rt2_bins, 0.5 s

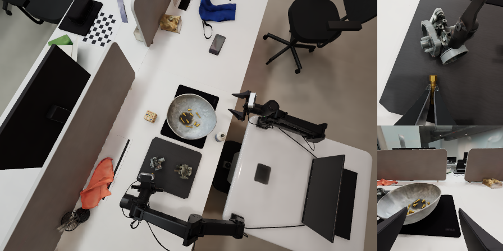R 247 -297 174, 100 5 1, 5 -100 -2, 88. L 531 240 35, 12 -60 -79, -97 -23 3, 8. Camera 378 61 967, 6 -19 -98, -94 -34 1

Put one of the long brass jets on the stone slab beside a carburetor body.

0 128 128 128 128 128 128 0 129 124 120 128 129 127 255
